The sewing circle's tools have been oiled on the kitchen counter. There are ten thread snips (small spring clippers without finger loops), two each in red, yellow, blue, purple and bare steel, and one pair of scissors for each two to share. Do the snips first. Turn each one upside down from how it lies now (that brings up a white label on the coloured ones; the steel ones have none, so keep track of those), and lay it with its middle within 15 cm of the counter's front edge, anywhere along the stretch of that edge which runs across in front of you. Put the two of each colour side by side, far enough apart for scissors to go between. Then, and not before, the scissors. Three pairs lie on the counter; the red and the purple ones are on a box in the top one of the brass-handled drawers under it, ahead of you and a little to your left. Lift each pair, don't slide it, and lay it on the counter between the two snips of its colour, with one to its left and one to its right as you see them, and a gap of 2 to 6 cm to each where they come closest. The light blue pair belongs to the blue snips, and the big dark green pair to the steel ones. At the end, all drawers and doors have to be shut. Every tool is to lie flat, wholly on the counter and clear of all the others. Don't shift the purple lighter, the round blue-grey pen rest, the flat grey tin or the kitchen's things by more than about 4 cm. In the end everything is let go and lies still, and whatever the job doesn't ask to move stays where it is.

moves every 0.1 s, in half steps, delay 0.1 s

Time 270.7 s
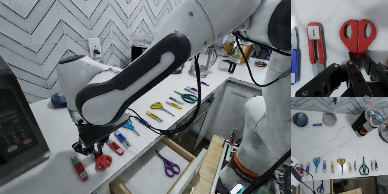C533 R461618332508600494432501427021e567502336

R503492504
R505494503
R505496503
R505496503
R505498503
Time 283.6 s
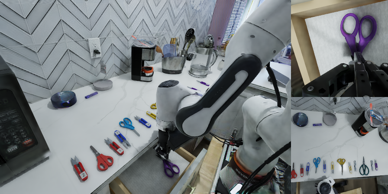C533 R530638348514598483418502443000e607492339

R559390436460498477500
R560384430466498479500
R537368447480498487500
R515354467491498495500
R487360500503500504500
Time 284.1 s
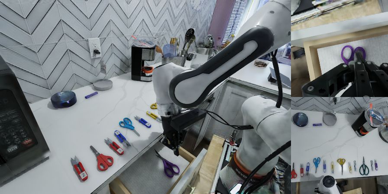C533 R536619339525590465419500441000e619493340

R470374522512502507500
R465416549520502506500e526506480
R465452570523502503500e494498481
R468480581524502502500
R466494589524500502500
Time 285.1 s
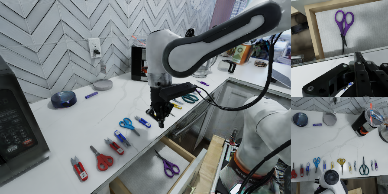C533 R519603360512597480419498441000e619493338

R483498609518496505500
R501498612516494504500
R513498607514494503500
R532498601512496502500
R546496597511496501500
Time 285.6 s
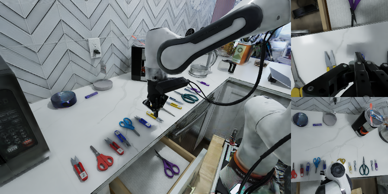C533 R517604378508599487421498439000e614492339

R555496593509496500500
R560496591509494500500
R564494589509494500500
R566492585508494502500
R568492581506496501500
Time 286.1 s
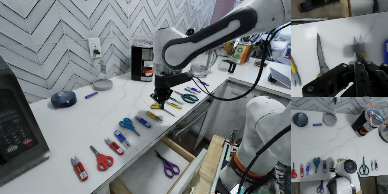C533 R526605393508599489422499437000e616493340

R570490581506496501500
R569490580506496501500
R570490581508496502500
R570490581508496502500
R572490577506496501500e513502489
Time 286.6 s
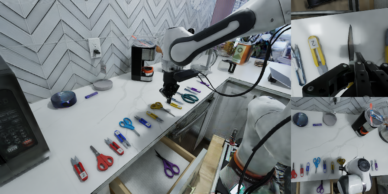C533 R537606408507599490423499436000e617493341

R572490577506494501500e510500490
R573490580507494499500
R570492581507496499500
R570496581506496497500
R571498583506496497500
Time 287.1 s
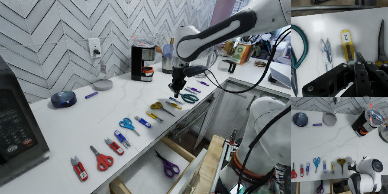C533 R550605422505599491425497434000e618493341

R571498583505496496500
R573498584506496494500
R572498586506496494500
R571500583506496494500
R571500583505494496500
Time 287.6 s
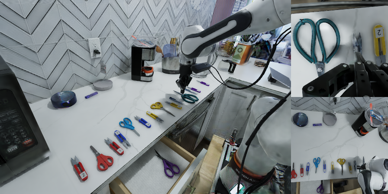C533 R561605436505600492426498433000e615493344

R573500584505496496500
R569500582504496497500
R566500581
R566500581502496496500
R564502580
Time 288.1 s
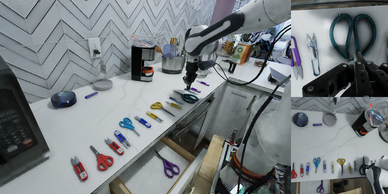C533 R573606448505600494428499431000e610493348

R563504581
R564504584500498496500
R564506584
R567508586500496496500
R568512584500496496500
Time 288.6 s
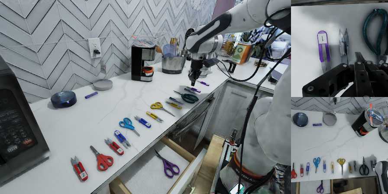C533 R583606462505600494429499430000e599495355

R568512581498496495500
R569514580498496495500
R569516580497498494500
R563516570496498495500
R554514561495498497500
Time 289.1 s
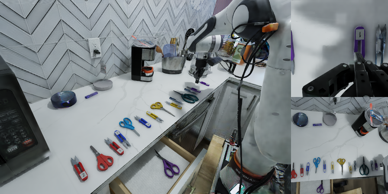C533 R596609478506600497431502428000e587501366

R543512550494498499500
R535510541494498499500
R522504527493500501500
R516506520493500501500
R512508516495500502500
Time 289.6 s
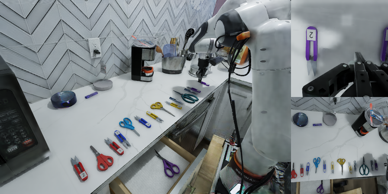C533 R602611485508600497432503427000e582506373

R512510511494500503500
R509512505494500503500
R504514500494502503500
R501514498495502504500
R499514497495502504500
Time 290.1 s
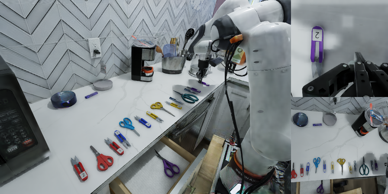C533 R604614487509599496432503426000e581509377

R499512497
R501508498
hold
hold
hold
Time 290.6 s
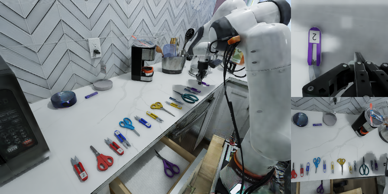C533 R604616486509599495432502426000e580510378

R499496502
R500496500
R498494499
R497494496
R494494494
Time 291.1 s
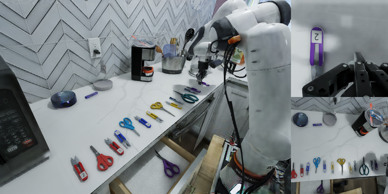C533 R604616487508600495432502427000e581510378

R495496493
R495496493
R497496494
R498498495
R500498496
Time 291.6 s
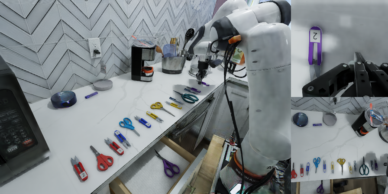C533 R603616487507600494432501427000e581509378

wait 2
R502502496
R502504496
R502486496
R501466498
R486460475492500498500
R474458452483498498500
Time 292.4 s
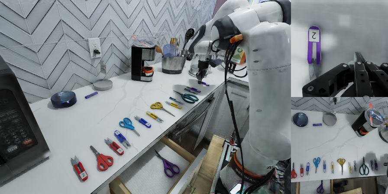C533 R602613485505600492432497426000e582508376

R463466433476498494540
R456474425474498493540
R456482422473500490540
R456488422474500489540
R458492421477502488530
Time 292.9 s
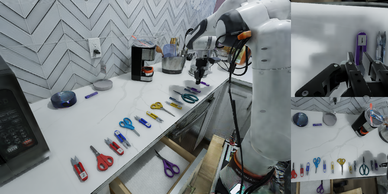C533 R593609471505597476434486426031e583505373

R459494419477502488521
R458494417479502489512
R459494415479502489500
R460496413482504488500
R460496413484504487500
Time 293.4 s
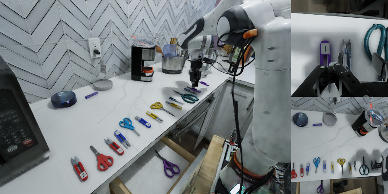C533 R584609456509592462434476428053e582504369

R461496411490504485500
R461496411492504485500
R462496409496504486500
R463496408499504486500
R467498405500506484500
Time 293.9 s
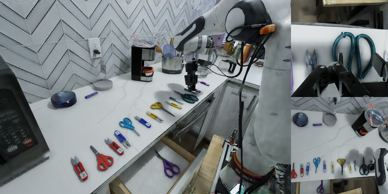C533 R575609441514588455433476430053e585500362

R467498405502506483500
R469500406505506482500
R469502409507508483500
R471504410509508482500
R470508411511508483500
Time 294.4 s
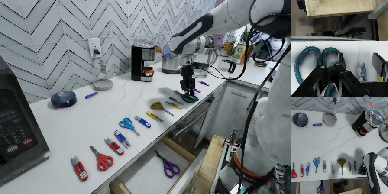C533 R567608421522586454429482432053e594495353

R471510414512508482500
R470512416514508482500
R469514418514508482500
R468514419513508484500
R470516420513508484500
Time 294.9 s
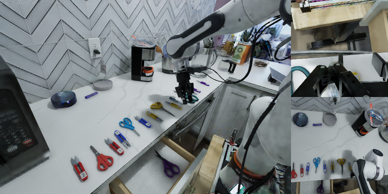C533 R560608405529584455426490434053e602493348

R469516422513508484500
R469518422513508484500
R466518423514508487500
R466518423513506489500
R462518423512508490500
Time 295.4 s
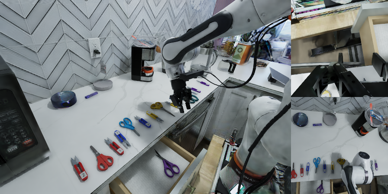C533 R554609389535583457424498435053e606492344

R458520421509508491500
R452520420507510495500
R449524421509510500500
R448528420512510504500
R449534421517510511500
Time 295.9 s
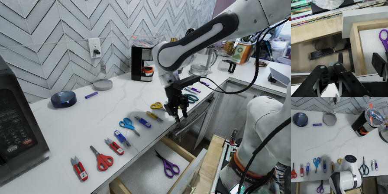C533 R546611374537584460424503436053e609492342

R449540421523510517500
R451546422529510522500e561502467
R454548421532510529500e569506464
R469536443524510522500
R476536451524510522500
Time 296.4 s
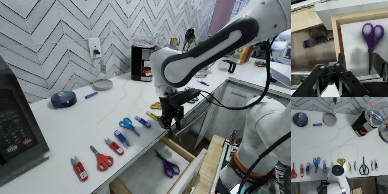C533 R536618359525593475422504437053e616493337

R476534460524510524500
R475536462524508524500
R484528471518506517500
R486526475517506516500
R485522481515506515500
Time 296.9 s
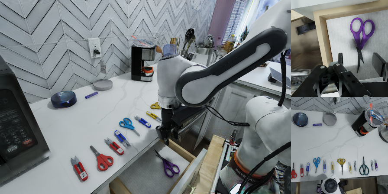C533 R532622353514598485421502439053e623494333

R484522483516506513500
R486522484514504512500
R488520484513504509500
R487520486513504509500
R489518487511504508500
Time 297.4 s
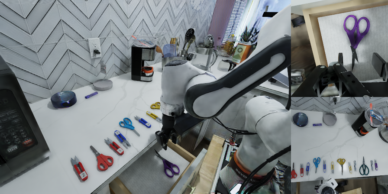C533 R530624350508599491420501440053e625494332

R487518486511502508500
R490514490508502506500
R492512494506502506500
R494510499504502505500
R496508500
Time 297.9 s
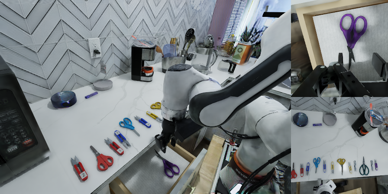C533 R529625348505600495420501440053e625494331

R496508500
R496506500
R496506498
R498504499
hold
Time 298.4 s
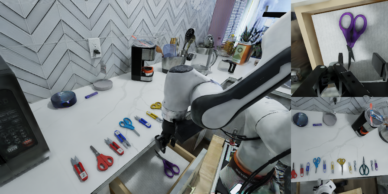C533 R529626348503600497420501441053e626494331

hold
hold
hold
hold
hold
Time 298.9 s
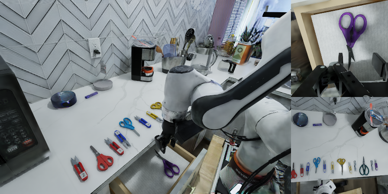C533 R529626348503600496419500441053e625494332

hold
hold
R500528500499500497500
R499552502499502497500
R499576502497502496500
R500582500496504495500
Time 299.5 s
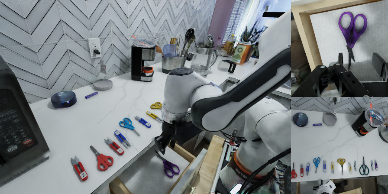C533 R529630349502600496419500441053e621493333

R500570500496502495500
R498560499496502495500
R496550500496502495500
R496542498495502497500
R494536499495502497500
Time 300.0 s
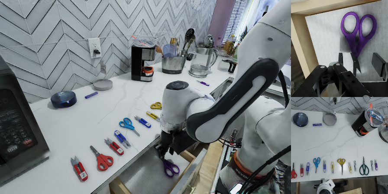C533 R530641349505600496418501442053e608492335

R492528498
R492524498
R491522500
R491520500494502499500
R491516500
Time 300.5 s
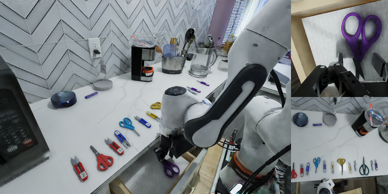C533 R530646349505600495417501444053e602492336

R491512500
R491508500
R491506500
R491504500
R491504500
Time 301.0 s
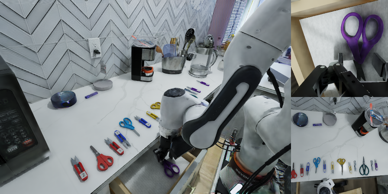C533 R530647349506600494417501444053e599492337

R491504500
R493504501
R496504500500498500460
R497504501500498500460
R500502500500498500460
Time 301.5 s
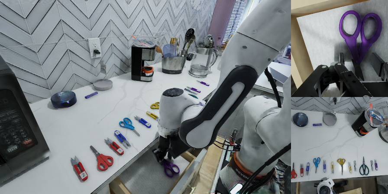C533 R529648349506600493417501444039e598492337

R501500498500500500461
R501498498500500500471
R501498498500500500472
R501498498500500500472
R501498498500500500472
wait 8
R501474498
R501450498
R506420497485500490490
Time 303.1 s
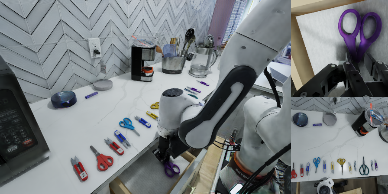C533 R528647348506600492418500443028e600492337

R510398494472502480490
R521392486460502474490
R531396476454500471490
R549402460454500471490
R560404448454498471490
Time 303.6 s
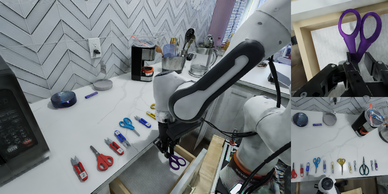C533 R533630344521593471417501444028e611492337

R545388463468498479490
R525368484483498489490
R496364516497498501490
R479368539508500506490
R467406566518502509490
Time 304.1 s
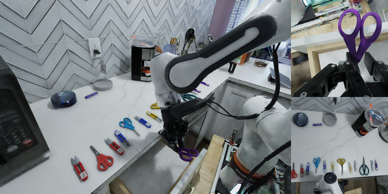C533 R535609340527588460419498441028e620493337

R462442584525504509490
R459470594528504508490
R454486598529504509490
R448494601531504510490
R444498604531502510490
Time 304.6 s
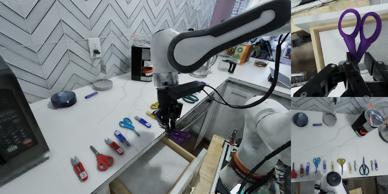C533 R527600352517595472420497440028e624494336

R450502610529502509490
R457504615527500510490
R466504615525500509490
R491506618520498506490e469494495
R515506617514496503490e480496496
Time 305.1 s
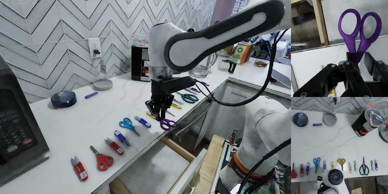C533 R519600370509599486421498439028e621493336

R533508617511496501490
R542508616509496500490
R549508612509496500490
R552508610509496500490
R557508605507496499490
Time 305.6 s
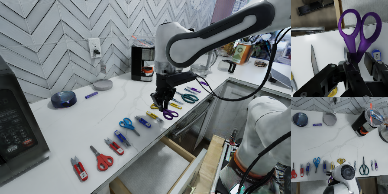C533 R526600385507599488422499438028e621493335

R561508603507496499490
R563508602507496499490
R563508602507496499490
R566508601507496499490
R566508601507496499490
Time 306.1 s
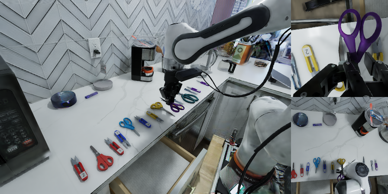C533 R538602401506599489423498436028e622493336

R568508602507496499490
R568510602506496497490
R568510602506496497490
R570512603506496497490
R570512606507496495490
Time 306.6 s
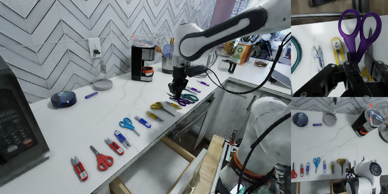C533 R548602414505599490424497435028e622494337

R573512605507496495490
R573512605506496494490
R574512603506496494490
R576512604506496494490
R576512604506496494490
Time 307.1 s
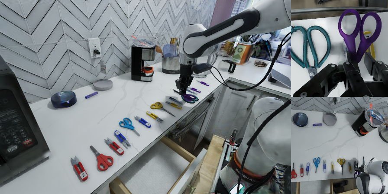C533 R559604428504600491426497433028e619493340

R578514605506496494490
R576514604506496494490
R574514603504496493490
R572514602503496495490
R572512602503498495490
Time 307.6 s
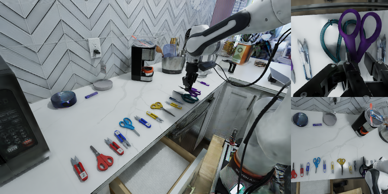C533 R572605444504600492428498431028e612493346

R574514603504498493490
R574514603504498493490
R574514603504496493490
R576516604504496493490
R578516608502496492490
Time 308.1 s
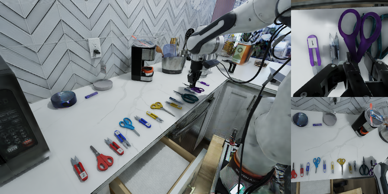C533 R581607457503600493429497430028e603494353

R579518606503496490490
R581518607503496490490
R583520603501496489490
R568516584501498489490
R564514575498498490490e456540569
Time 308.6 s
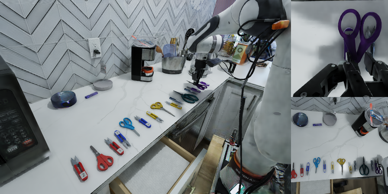C533 R592609473504600495430499428028e591499363

R556512569498498492490e467540566
R543508550497498494490
R543506546496498495490
R540506544
R533504536
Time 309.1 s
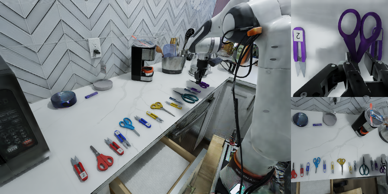C533 R599611481506600495431501427028e586503371

R534508534
R531512530
R529514527
R524516522
R521518516
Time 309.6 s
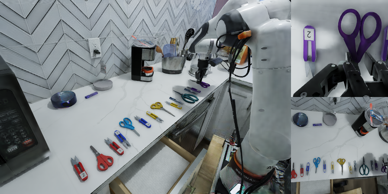C533 R602614485506600495431501427028e584506375

R517518511
R517518511
R517518511
R518512514
R518508514
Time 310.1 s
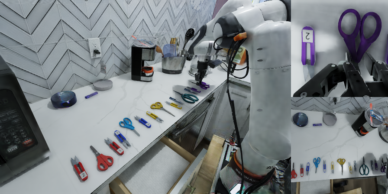C533 R601617485506600493431500427028e583508377

R518502514
R517500516
R517500516
R517500516
R516502513
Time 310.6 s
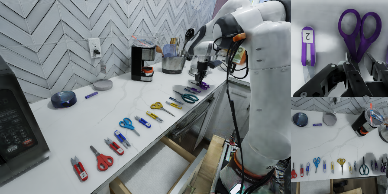C533 R603617486507600494431500427028e583508378

R511502508
R504502505
hold
hold
hold
